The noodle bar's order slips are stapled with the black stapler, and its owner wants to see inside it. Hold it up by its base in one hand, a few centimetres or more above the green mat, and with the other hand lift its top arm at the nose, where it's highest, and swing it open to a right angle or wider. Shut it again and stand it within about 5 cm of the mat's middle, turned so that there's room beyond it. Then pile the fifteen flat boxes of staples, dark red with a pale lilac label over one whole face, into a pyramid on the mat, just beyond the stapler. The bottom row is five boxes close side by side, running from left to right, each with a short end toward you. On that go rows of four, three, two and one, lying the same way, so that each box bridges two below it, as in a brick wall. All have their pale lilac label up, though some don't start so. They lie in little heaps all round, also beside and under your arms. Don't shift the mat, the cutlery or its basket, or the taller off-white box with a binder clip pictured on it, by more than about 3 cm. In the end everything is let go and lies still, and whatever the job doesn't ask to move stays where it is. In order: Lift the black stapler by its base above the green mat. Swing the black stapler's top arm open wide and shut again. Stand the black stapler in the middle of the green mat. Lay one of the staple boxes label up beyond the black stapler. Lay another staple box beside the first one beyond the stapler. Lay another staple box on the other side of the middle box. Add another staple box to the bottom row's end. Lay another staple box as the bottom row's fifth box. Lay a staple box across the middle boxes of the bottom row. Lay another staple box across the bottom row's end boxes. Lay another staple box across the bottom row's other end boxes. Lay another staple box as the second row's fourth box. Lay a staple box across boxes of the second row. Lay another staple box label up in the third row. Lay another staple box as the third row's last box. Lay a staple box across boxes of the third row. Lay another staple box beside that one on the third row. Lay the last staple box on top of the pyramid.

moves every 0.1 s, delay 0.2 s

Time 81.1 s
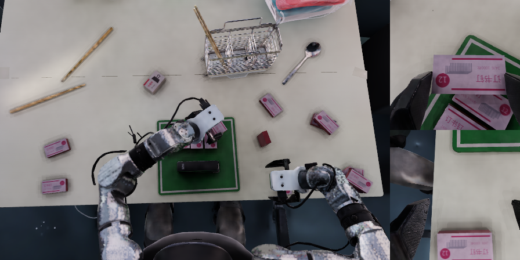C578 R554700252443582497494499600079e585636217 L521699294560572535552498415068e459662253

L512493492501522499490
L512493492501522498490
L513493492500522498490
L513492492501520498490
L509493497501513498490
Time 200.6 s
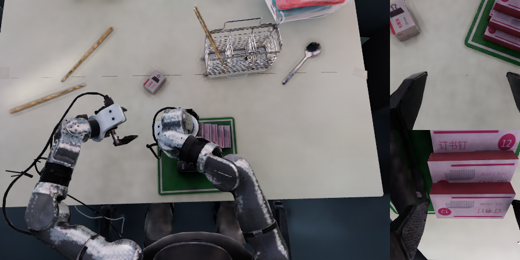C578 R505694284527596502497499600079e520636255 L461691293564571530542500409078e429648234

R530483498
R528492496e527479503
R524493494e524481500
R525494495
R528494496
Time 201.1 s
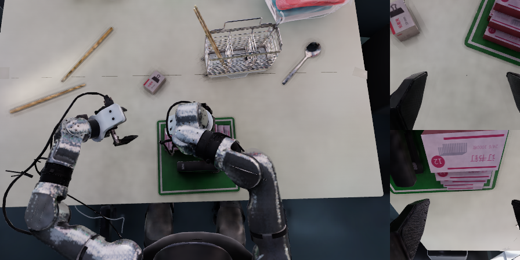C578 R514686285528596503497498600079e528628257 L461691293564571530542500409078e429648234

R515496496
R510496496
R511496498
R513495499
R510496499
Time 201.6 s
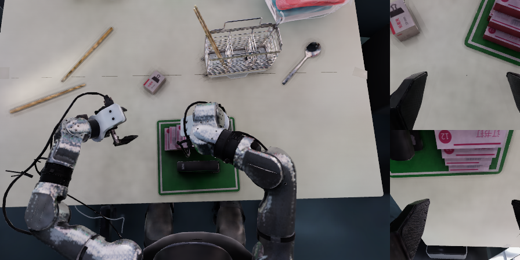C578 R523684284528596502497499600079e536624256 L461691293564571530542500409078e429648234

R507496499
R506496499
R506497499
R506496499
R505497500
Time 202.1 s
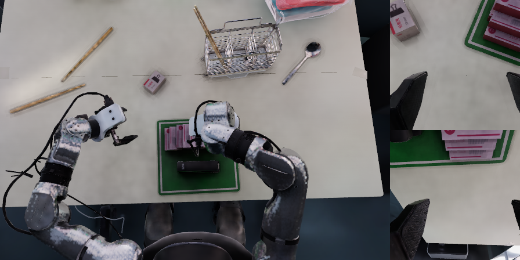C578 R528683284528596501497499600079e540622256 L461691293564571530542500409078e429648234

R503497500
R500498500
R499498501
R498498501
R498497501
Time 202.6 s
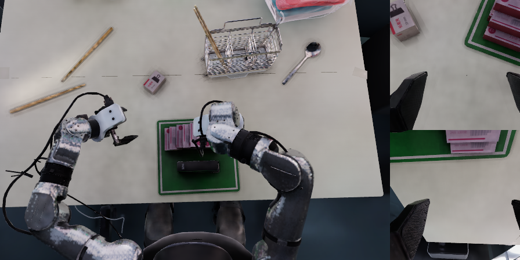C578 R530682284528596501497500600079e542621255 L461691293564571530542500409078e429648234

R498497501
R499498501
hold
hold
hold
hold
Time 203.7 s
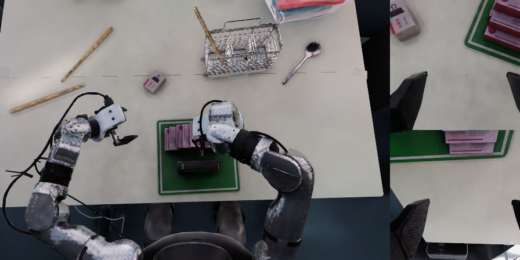C578 R530682284527596501497499600079e542621255 L461691293564571530542500409078e429648234

hold
hold
hold
hold
hold
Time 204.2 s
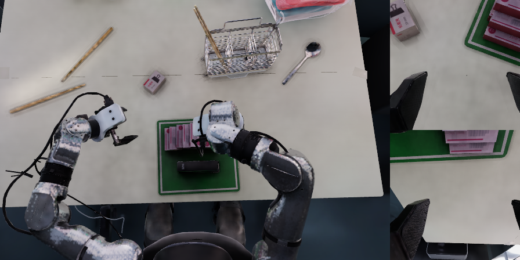C578 R530682284527596502497499600079e542621255 L461691293564571530542500409078e429648234

done
